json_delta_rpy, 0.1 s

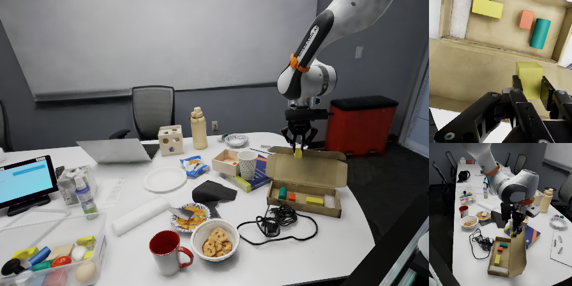R 490 -100 202, -6 5 -100, 70 71 -1, 25. Camera 12 591 615, 77 -49 -42, -56 -82 -8

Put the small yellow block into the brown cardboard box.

{"arm": {"position": {"x": -15.3, "y": -4.0, "z": -18.6}, "rotation": {"roll": -0.1, "pitch": -0.3, "yaw": -1.4}, "grip": 0.00}}
